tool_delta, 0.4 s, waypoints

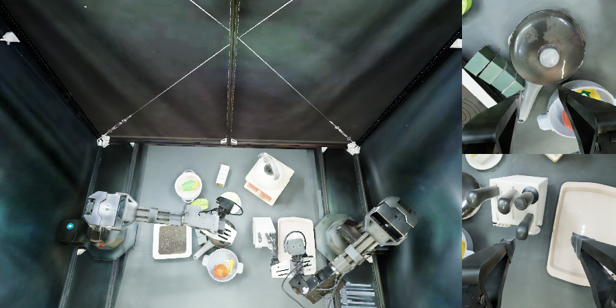R 210 1071 121, -16 76 63, 98 8 17, 63. L -33 1124 188, 1 100 3, 91 0 -41, 39. Camera 1225, 2 90 43, 100 -2 0

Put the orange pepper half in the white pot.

R500500500 L442585499493497467499
